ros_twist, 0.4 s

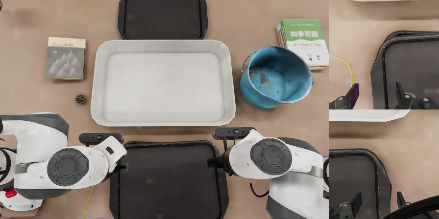R 32 -199 110, 1 -1 -100, 7 -100 1, 65. L 7 189 113, 1 1 -100, 4 -100 -1, 65. Camera 1 3 860, 28 1 -96, 2 -100 0

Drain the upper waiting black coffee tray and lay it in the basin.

right_twist: {linear: {x: -0.069, y: -0.002, z: 0.000}, angular: {x: 0.00, y: 0.03, z: 0.00}}
right_gripper: {position: 0.065}
left_twist: {linear: {x: -0.069, y: -0.002, z: 0.000}, angular: {x: 0.00, y: 0.00, z: 0.00}}
left_gripper: {position: 0.065}
